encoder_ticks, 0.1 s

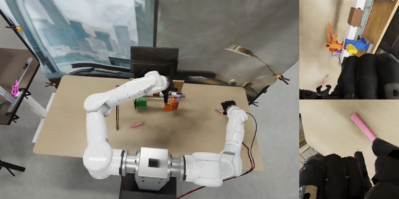R joints -77 -51 96 -67 -90 -32 16, 507 -532 77, 0 -6 -100, -98 22 -1, 28, tips -24 -134 203, -18 -165 198, -21 -125 110, -6 -125 109, 8 -117 98. L joints 11 -71 -22 -95 30 -4 -69, 456 -54 337, -17 9 -98, 83 -53 -19, 93, tips -69 79 201, -51 214 202, -19 123 108, -9 124 94, 8 116 92. Camera -135 20 1262, 50 2 -86, 7 -100 2
1177,1473,3141,1287,1023,1688,2230,28,-24,-134,203,-18,-165,198,-21,-125,110,-6,-125,109,8,-117,98,2168,1241,1800,962,2385,1999,1263,93,-69,79,201,-51,214,202,-19,123,108,-9,124,94,8,116,92

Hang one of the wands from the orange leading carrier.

1272,1466,3099,1444,999,1684,2156,32,-23,-134,203,-18,-165,198,-21,-125,110,-6,-125,109,8,-117,98,2166,1242,1802,962,2383,2000,1264,94,-69,79,201,-51,214,202,-19,123,108,-9,124,93,8,116,92
